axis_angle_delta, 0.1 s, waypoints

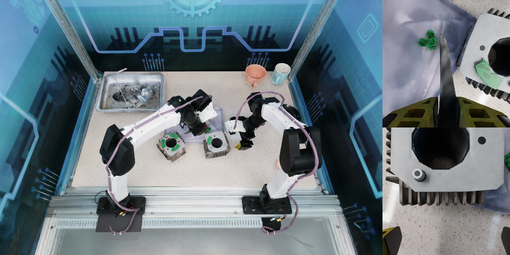R 280 -186 97, -8 48 -87, 98 22 3, 92. L 296 -29 154, 22 -29 -93, -85 -52 -4, 17. Camera -169 2 960, 50 1 -86, 0 -100 -1

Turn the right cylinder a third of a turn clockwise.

right position: -0.8 0.2 -0.1; rotation: 0.21 0.94 -0.25 2.2; gripper: 9.3
left position: 0.0 0.0 0.0; rotation: -0.49 -0.83 0.27 0.4; gripper: 0.0
